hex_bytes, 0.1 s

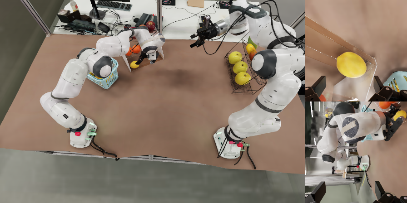R 257 705 781, -90 25 -35, 21 96 16, 89. L -119 1012 895, -54 83 14, -36 -8 -93, 89. Camera 1112, 1 90 44, 100 -1 0

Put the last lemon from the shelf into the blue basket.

8008008008008008000068017FB8527F87FD7E8010
